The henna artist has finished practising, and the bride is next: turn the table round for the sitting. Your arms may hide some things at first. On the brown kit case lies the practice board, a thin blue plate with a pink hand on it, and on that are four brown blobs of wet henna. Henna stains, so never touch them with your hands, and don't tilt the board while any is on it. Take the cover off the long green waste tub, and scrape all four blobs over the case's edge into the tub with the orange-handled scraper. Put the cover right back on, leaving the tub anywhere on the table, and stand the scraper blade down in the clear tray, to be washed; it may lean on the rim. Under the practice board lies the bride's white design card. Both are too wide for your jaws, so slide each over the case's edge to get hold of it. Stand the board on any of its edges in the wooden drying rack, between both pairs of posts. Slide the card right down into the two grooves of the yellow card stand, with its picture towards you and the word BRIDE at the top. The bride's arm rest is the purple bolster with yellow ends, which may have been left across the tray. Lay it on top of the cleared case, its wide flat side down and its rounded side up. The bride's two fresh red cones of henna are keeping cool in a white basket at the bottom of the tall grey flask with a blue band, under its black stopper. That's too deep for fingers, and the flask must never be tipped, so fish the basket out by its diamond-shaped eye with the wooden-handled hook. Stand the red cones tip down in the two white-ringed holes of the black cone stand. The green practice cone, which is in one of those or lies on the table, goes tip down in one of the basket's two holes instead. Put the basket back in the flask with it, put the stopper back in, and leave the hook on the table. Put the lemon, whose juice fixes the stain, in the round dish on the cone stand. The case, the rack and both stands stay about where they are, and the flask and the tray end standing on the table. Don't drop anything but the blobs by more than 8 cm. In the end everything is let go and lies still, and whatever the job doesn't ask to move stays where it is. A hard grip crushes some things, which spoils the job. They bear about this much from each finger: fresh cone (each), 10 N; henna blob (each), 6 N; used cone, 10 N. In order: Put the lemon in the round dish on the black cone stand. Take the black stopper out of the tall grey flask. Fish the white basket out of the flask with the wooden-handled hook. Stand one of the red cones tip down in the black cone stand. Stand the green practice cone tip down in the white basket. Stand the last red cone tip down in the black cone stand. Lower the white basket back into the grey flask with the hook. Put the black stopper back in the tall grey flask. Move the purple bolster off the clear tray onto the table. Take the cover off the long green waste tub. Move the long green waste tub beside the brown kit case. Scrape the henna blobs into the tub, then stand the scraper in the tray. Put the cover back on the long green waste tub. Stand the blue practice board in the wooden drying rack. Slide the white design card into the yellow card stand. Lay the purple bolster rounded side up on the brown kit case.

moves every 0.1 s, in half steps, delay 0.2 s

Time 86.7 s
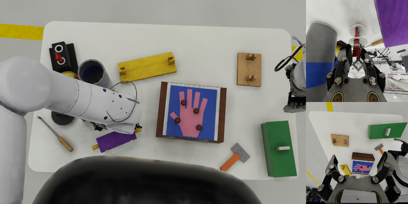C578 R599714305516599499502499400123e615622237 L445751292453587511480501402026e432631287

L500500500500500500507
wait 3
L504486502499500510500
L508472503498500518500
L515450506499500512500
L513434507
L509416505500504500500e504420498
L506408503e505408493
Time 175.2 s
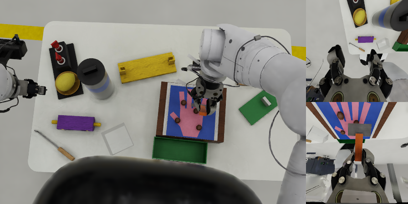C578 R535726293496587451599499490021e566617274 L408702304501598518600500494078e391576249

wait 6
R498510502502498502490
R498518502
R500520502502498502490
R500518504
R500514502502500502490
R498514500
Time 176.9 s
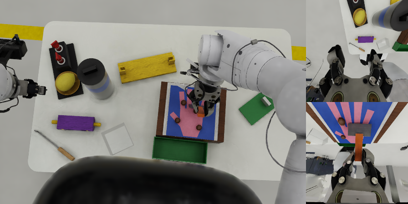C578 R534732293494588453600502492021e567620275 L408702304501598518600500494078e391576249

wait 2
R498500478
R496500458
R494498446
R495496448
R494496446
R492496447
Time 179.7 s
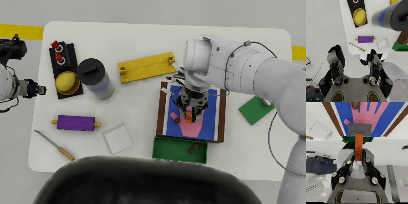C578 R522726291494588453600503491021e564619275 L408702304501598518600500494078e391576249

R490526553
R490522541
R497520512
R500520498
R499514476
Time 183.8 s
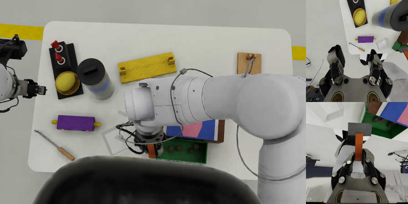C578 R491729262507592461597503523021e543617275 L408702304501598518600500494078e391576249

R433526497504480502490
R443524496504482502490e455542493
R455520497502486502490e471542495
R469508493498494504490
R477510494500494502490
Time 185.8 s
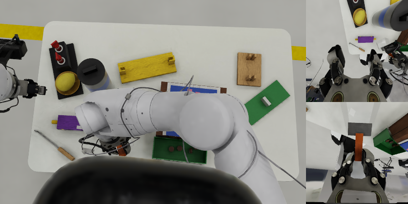C578 R469739262513594468589503546021e524635272 L408702304501598518600500494078e391576249

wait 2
R500522500502500500490
R500540500502502500490
R502540498
R502532500e508538497
R500528502e510536497
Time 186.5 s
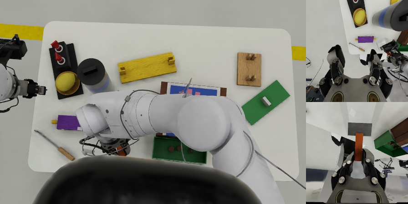C578 R469745262513594468589503545021e524639272 L408702304501598518600500494078e391576249

R498524496
R500520498
R502518500
R502516502
R502516502e508522497
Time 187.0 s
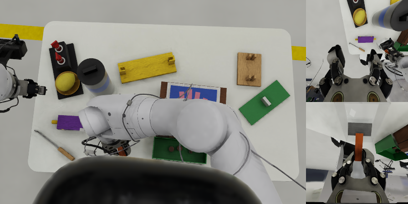C578 R469750262513594468589504545021e524645270 L408702304501598518600500494078e391576249

R502516502e510524497
R500510496
R500504500500502502524
R500502502502502500524
R502500502502502500519
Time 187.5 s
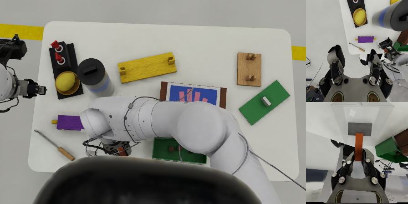C578 R469753262512594468589504546024e525649270 L408702304501598518600500494078e391576249

R500500502500500500505
hold
hold
hold
hold
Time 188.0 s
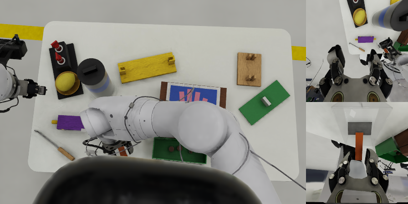C578 R469753262512594469589503545044e526647270 L408702304501598518600500494078e391576249

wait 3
R501458512
R500416522
R526432534504500502500
R554470533506498503500
R565490527e568486519
R563494526504500502507e566490515
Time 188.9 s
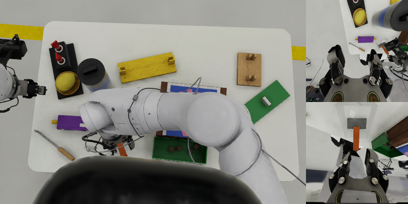C578 R474742266512595471588503546044e532640274 L408702304501598518600500494078e391576249

R565498521504500504507
R571500525
R552500519502500502500
R550500519504500502500
R560500520504498502500
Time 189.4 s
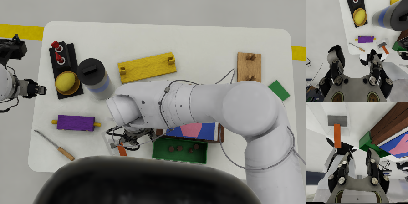C578 R489742272511596474588503547050e547636277 L408702304501598518600500494078e391576249

R573502527504498502500
R550500519
R550500517504500500507
R560500520504498502507
R575502524504500502505
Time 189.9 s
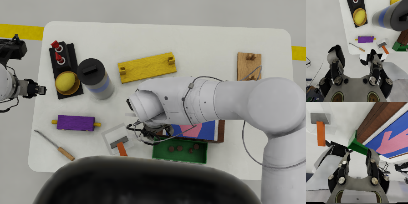C578 R502742276510597477587503550052e558633277 L408702304501598518600500494078e391576249

R552500519
R550500517504500502500
R559500522504498502500
R575500524504500502500
R550500517
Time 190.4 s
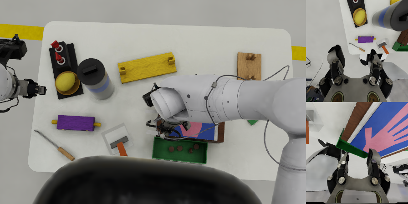C578 R517743281508598481586503551057e568629275 L408702304501598518600500494078e391576249

R550500517504500500500
R561500522504498502500
R575502524504500502500
R552502517
R550500515504500502500
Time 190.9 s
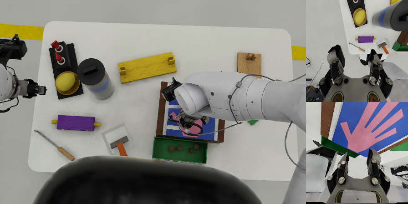C578 R532743286507599484585502553057e578626272 L408702304501598518600500494078e391576249

R561500522506498501500
R575502524504500502500
R548500517
R550502519504500500500
R561504522506498501500e538504478
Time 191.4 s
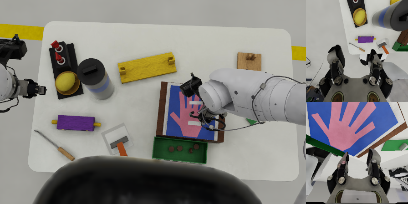C578 R546744290506599487584502554057e586624267 L408702304501598518600500494078e391576249

R575506526506500501500e545506471
R550506515
R550508513502502502500
R560510518504500502500
R577512522504500500500
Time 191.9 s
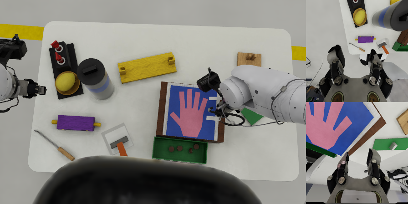C578 R558745295504600491583502556057e593624263 L408702304501598518600500494078e391576249

R550508517
R550510517504502502500
R558514520506500503500
R577518520504500500500
R552512513
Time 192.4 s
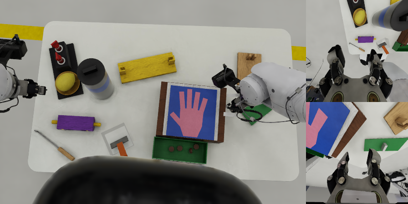C578 R573748300502600495582501557057e597626260 L408702304501598518600500494078e391576249

R550514513502500500500e515518486
R558520518504498504500e518524484
R566520519506502503500
R550514513
R541512510
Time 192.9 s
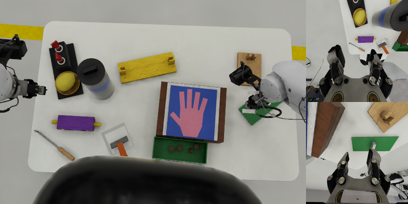C578 R587752305501600499581500559057e600629257 L408702304501598518600500494078e391576249

R539512510502498500500
R537512510
R531510507
R525508505
R519506504502500500500
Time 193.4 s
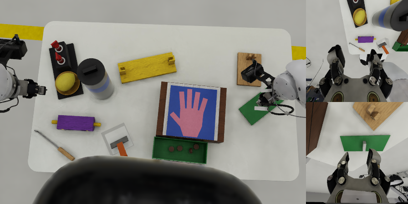C578 R596754308501600500581500559057e601632256 L408702304501598518600500494078e391576249

R517506504
R518506502
R518506502
R516506502502500500500
R510504501
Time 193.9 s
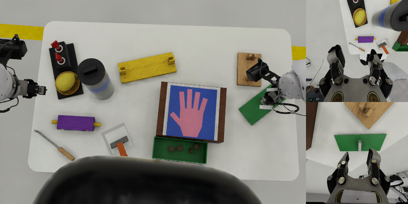C578 R600755309500600501581499559057e601634256 L408702304501598518600500494078e391576249

R506502497
R504502498
R504502498
R504502498
hold
hold
